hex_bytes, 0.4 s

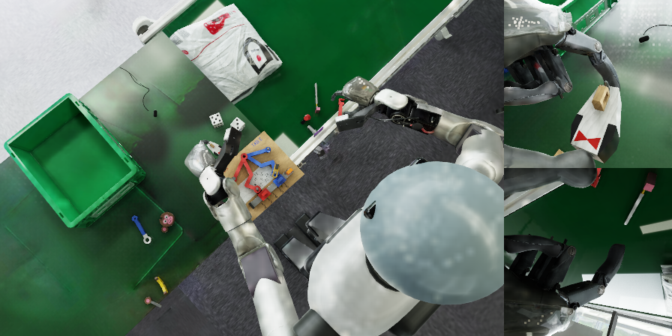R 304 1108 421, -25 97 2, -66 -18 73, 54, tips 96 90 104, 39 160 136, 15 103 70, -4 109 76, -20 105 68. L -128 1085 263, 22 92 34, 81 2 -59, 55, tips 98 -97 96, 41 -160 135, 15 -102 70, -3 -112 70, -17 -107 70. Camera 1236, -1 98 18, 100 1 0

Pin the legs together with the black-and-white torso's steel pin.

8008008008008008005918008008008008008008008008008008008008008008008FE98D9667687AB936E0C800800800800800800800800800800800800800800800
